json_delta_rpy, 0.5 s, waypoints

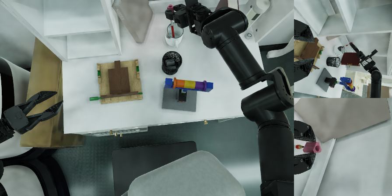R 755 -122 173, 70 29 -66, 39 -92 1, 25. L 385 343 265, 51 -80 -30, -84 -54 1, 36. Camera 201 41 1003, 20 -2 -98, -10 -99 0

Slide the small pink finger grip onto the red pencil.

{"right": {"position": {"x": -5.8, "y": 0.7, "z": -9.1}, "rotation": {"roll": 0.0, "pitch": 0.3, "yaw": 0.2}, "grip": 0.00}, "left": {"position": {"x": 0.3, "y": -0.4, "z": 1.0}, "rotation": {"roll": 0.0, "pitch": 0.0, "yaw": 0.1}}}
